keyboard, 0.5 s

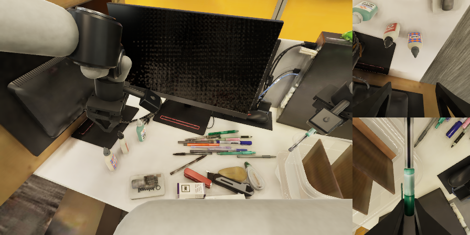R 380 343 306, 3 99 15, -58 -10 81, 11. L -164 318 299, -26 97 1, -3 0 -100, 55. Base. Camera 538, 0 72 69, 100 0 0

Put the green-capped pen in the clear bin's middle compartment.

R> d51 r10 s19 i5 q18 l7 x5
